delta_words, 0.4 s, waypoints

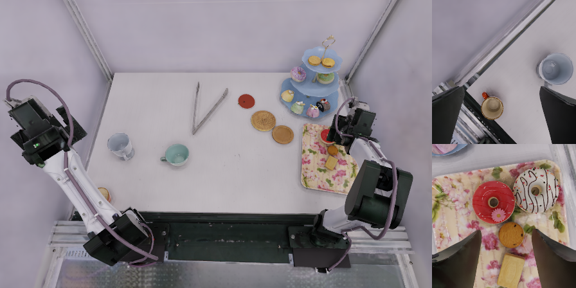R 449 853 523, 22 69 69, 95 1 -30, 55. L -474 639 388, -56 63 55, 70 1 71, 86. Camera 941, -2 86 50, 100 2 0

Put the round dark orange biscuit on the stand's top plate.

R left 1 down 11 near 11 tipnear 3 cw 1 tipleft 1 close 1 L right 0 tipaway 0 open 1
